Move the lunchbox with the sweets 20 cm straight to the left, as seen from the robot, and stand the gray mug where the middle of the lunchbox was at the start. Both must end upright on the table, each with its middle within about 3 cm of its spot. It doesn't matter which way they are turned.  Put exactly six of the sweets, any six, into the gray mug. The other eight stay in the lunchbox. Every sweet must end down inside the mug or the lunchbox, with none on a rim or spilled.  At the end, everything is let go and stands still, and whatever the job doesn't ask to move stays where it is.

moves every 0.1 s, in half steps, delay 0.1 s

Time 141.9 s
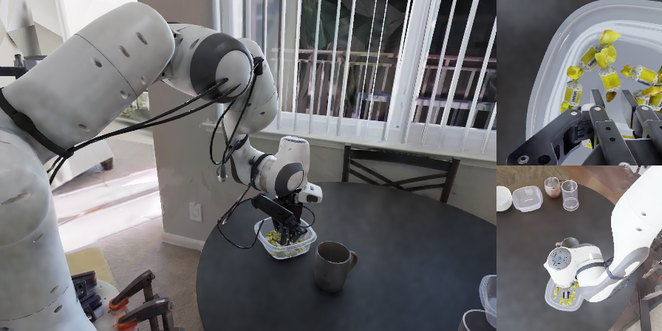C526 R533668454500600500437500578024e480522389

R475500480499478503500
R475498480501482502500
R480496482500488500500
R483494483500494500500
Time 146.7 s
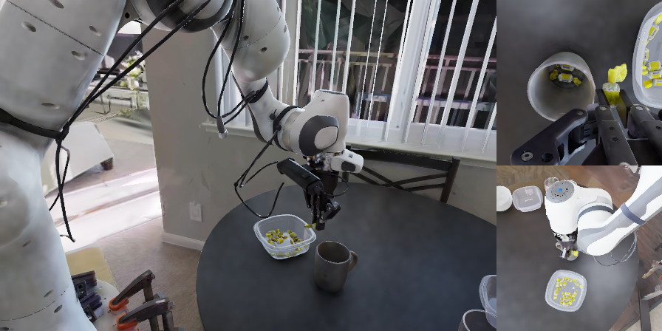C526 R550632428501600498460503592015e474496371

R545504461
R541530472
R534554483
R530574489
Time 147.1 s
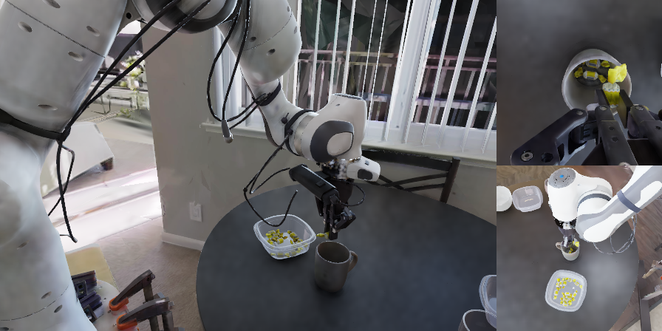C526 R556632418500600497461503592015e477497368

R528564500506500500490
R528564511508500499490
R524558519508500499490
R523554521506502498490
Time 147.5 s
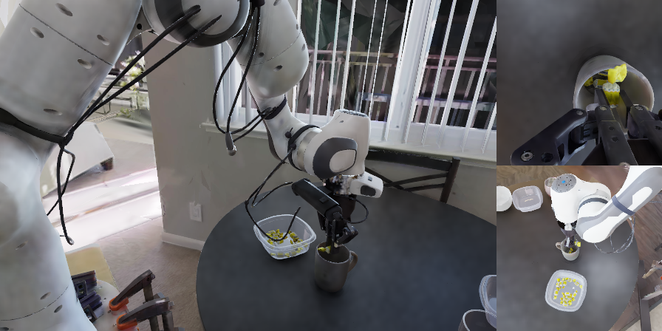C526 R556640415499600497460502592015e480501368

R520552520506502498490
R520546520506502498490
R520542520506502498490
R520542518506502498490
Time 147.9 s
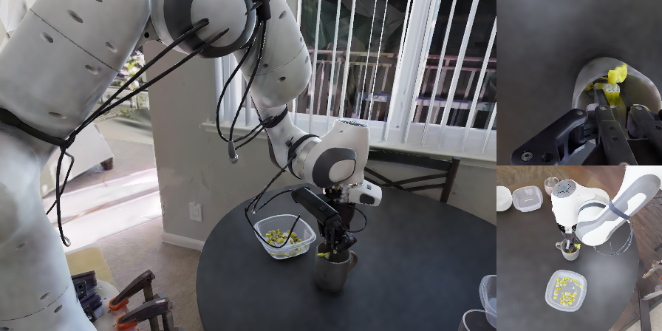C526 R557645415498600497460502592015e482504369

R520544518506502498490
R517548517506502498490
R516550515
R515546516
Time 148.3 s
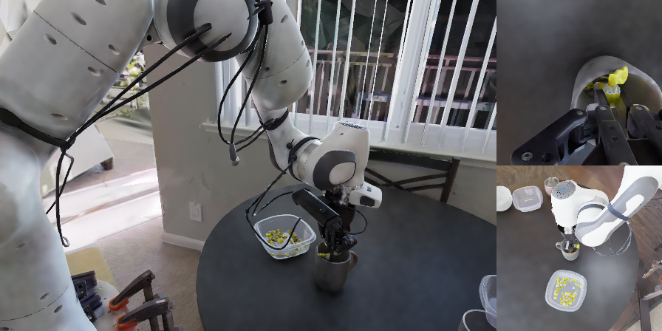C526 R557646416499600498461502592015e483505369

R514542514
R514538514
R516528513
R516520515
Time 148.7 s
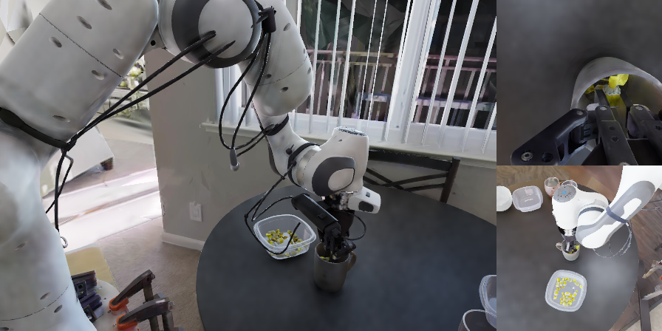C526 R557650416499600498461501592015e484507370

R516516515
R516516513
R514516514
R511512511
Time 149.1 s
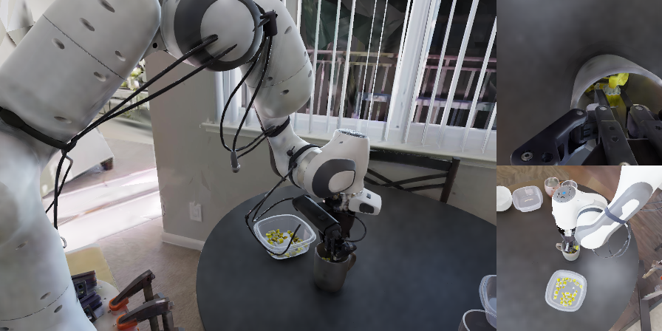C526 R558651416499600499461501592015e484508370

R507506508
R504502505
R503498503
R503498503
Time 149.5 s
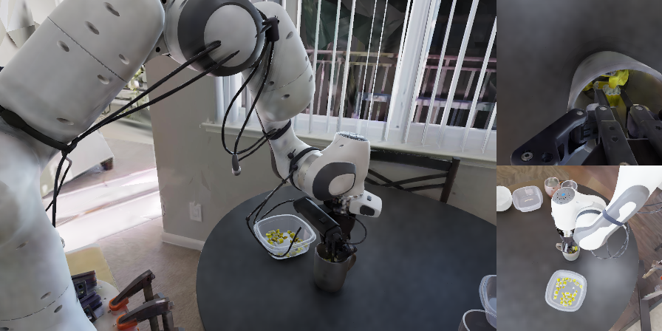C526 R559652417499600499461500592015e485509371

R503498503
R503498503
hold
hold
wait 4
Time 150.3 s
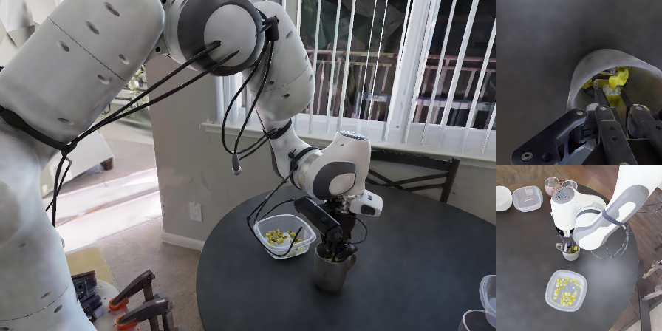C526 R559652418499600500461500592015e485509371

R500478500500500500514
R500456500500500500508
R496416506500504500508
R486378509498508501500
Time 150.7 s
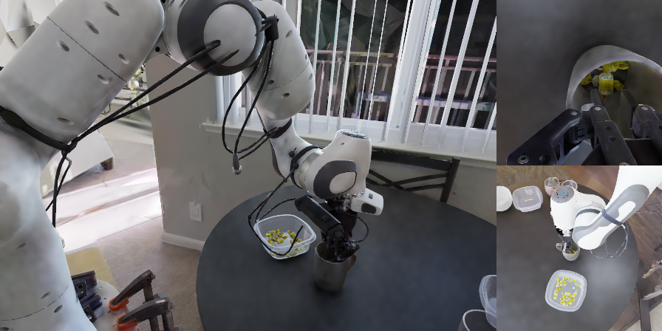C526 R560650418500600500461500592023e484508371

R466388530497516503500
R448412550497524503500
R434446563497528503500
R440474544495524504500
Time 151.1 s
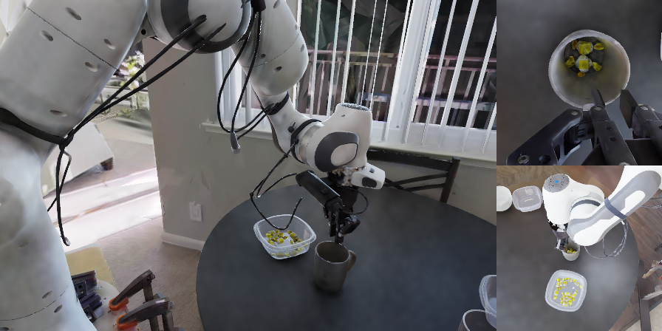C526 R560636426501600502467499594023e479502372

R441492542495524504500
R445498542496528506500
R445500553496532506500
R454500541495526504500
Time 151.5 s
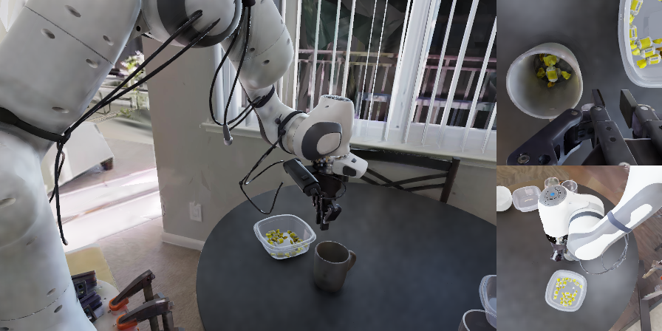C526 R553635436501600502478498597023e476502376

R457502551495526504500
R460506558495528504500
R460508564495530504500
R467508553495526504500
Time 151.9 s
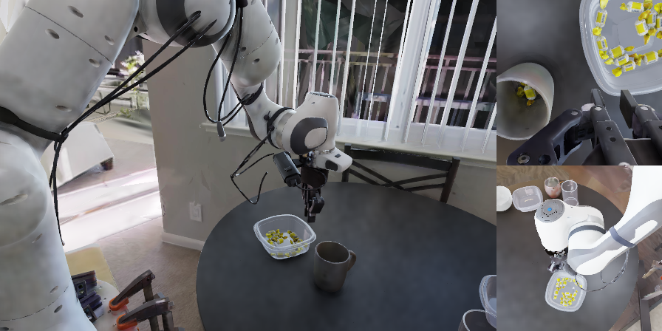C526 R546636446501600502489498599023e473502381

R471508547494520502500
R476506539494514502500
R480506533495512504500
R483504528495510504500
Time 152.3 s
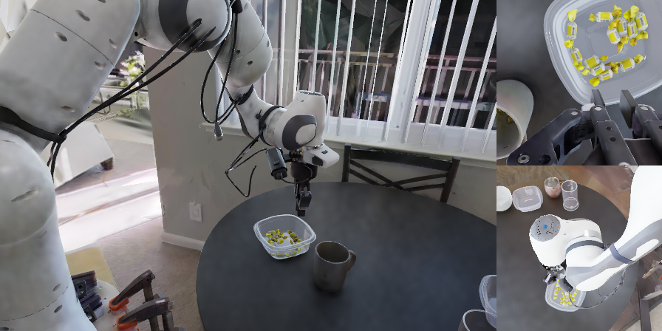C526 R541637455501600501496499600023e471505386

R486504520497508503500
R487502516497508503500
R487502511495508504500
R489502511495508504500
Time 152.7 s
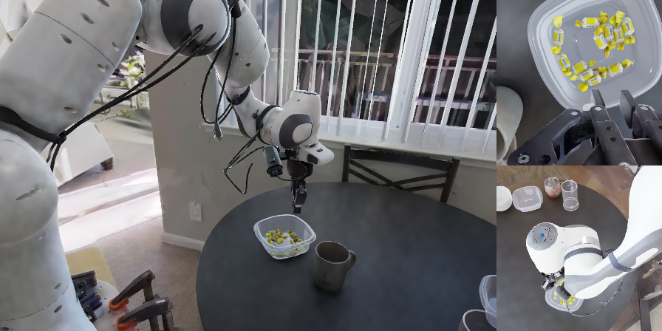C526 R539637459501600502498498600023e470506388

R489502511495506504500
R489502511494506502500
R489500506494506502500
R492500501494506502500
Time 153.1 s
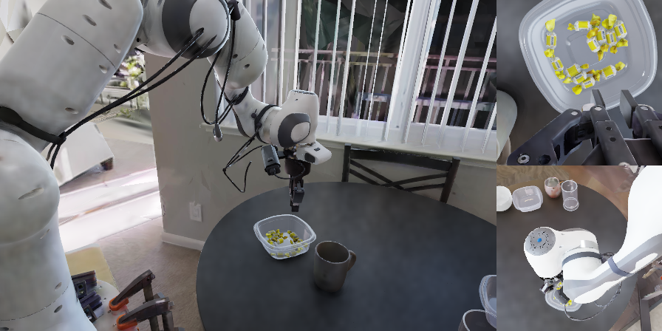C526 R538638462501600501498499600023e470507389

R494500496494506502500
R497498493495506504500
R498498490495506504500
R498498490497506503500
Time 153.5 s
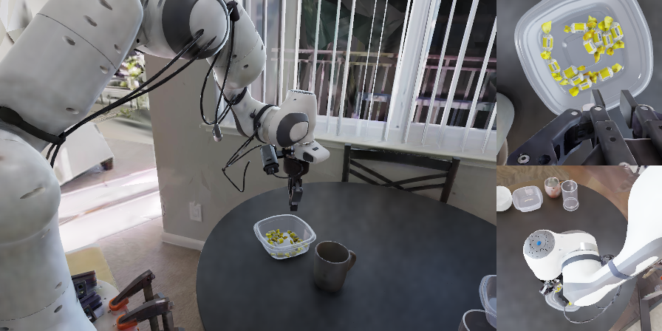C526 R537638463501600501499499600023e470508390

R496498491497506503500
R496500491497506503500
R496500491497506503500
R496500491497506503500
R496498491497506503500
R496498491497506503500
R496498491497504503500
R497498493
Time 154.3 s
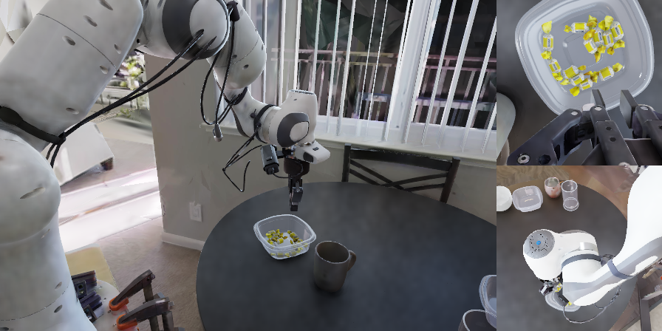C526 R538638463501600501499499600023e470508390

R489528493
R483556496
R478582498496502501500
R482574503
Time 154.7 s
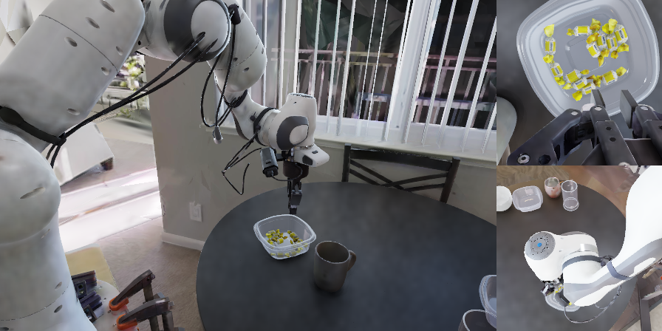C526 R536642462499600500500500600023e470509390

R488580507
R495576508
R500572506
R503564507499500498500
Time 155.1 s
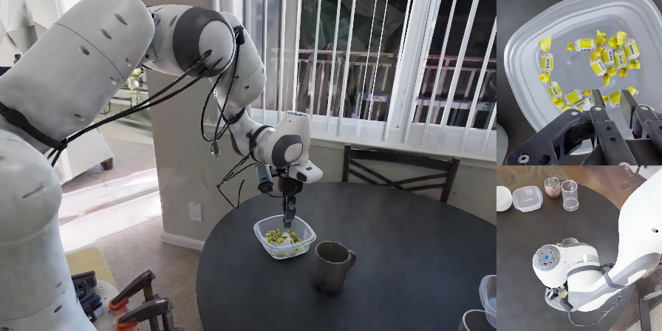C526 R533654462499600499499501600023e472516393

R503550507
R505540507
R505532507
R507526506
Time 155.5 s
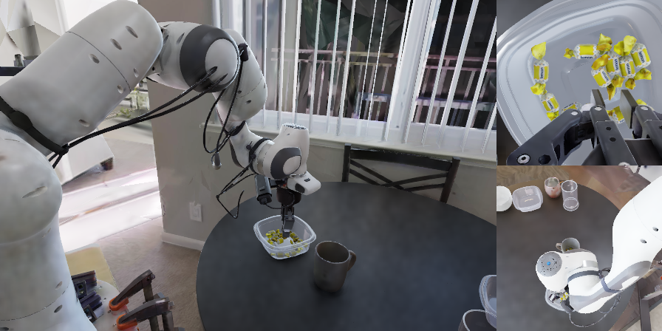C526 R533662462499600499499501600023e473522395

R506524504
R506522504
R503522503
R503520503
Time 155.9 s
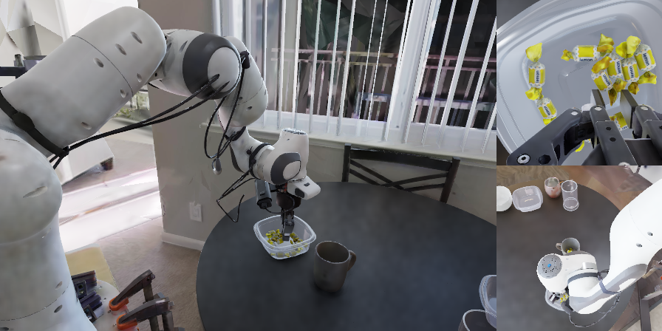C526 R533666462499600499499501600023e474524396

R503518503
R503512503
R503506503
R503502503
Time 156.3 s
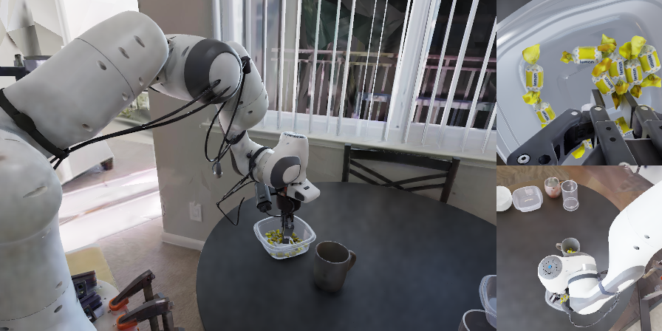C526 R533668462499600499499501600023e474526397

R503502503
hold
hold
R502502499499502498478
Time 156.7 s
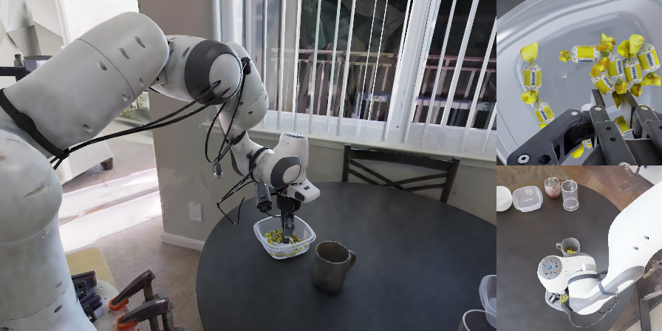C526 R533668463499600499499501600023e474527397

R502502499499502498478
R502502499499500498481
R501502497499500498484
R501502497499500498484
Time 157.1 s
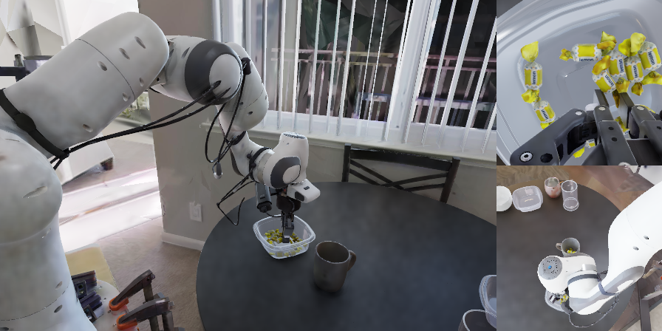C526 R534668463499600500499500600017e474527397

R501502497499500498484
R503488497
R505474496
R505440492
R505406490
R501414485
R491436478
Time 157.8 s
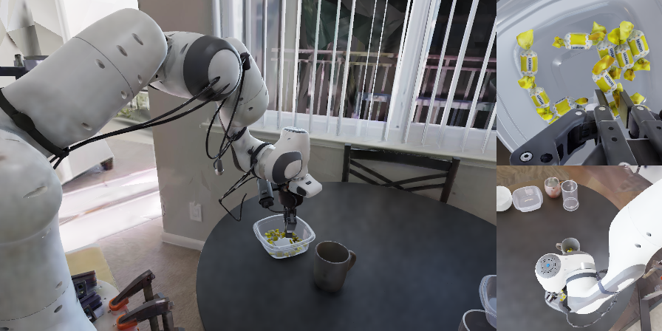C526 R536663465501600501499499600017e474525396

R482462470495500504490
R480482469495500504490
R480488471495500504490
R484488474495500504490
